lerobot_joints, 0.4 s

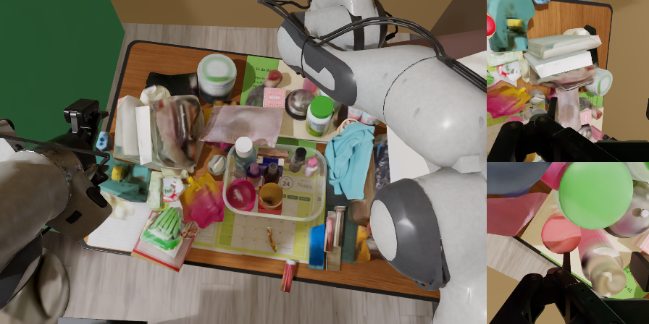R joints 10 34 2 -94 -2 128 -19, 671 -160 121, 0 0 -100, -52 85 1, 62. L joints -27 -60 13 -165 27 137 62, 379 231 372, 57 -5 -82, 82 -6 57, 87. Camera 148 -10 1034, 29 1 -96, 4 -100 0
{"right_j1.pos": 10.2, "right_j2.pos": 34.1, "right_j3.pos": 2.2, "right_j4.pos": -93.7, "right_j5.pos": -2.2, "right_j6.pos": 128.1, "right_j7.pos": -19.3, "right_grip.pos": 71, "left_j1.pos": -26.8, "left_j2.pos": -60.3, "left_j3.pos": 13.2, "left_j4.pos": -165.3, "left_j5.pos": 26.7, "left_j6.pos": 136.9, "left_j7.pos": 61.6, "left_grip.pos": 100}

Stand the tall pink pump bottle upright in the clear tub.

{"right_j1.pos": 10.3, "right_j2.pos": 33.7, "right_j3.pos": 2.0, "right_j4.pos": -93.9, "right_j5.pos": -2.2, "right_j6.pos": 128.0, "right_j7.pos": -19.0, "right_grip.pos": 71, "left_j1.pos": -26.8, "left_j2.pos": -60.3, "left_j3.pos": 13.2, "left_j4.pos": -165.3, "left_j5.pos": 26.7, "left_j6.pos": 136.9, "left_j7.pos": 61.6, "left_grip.pos": 100}
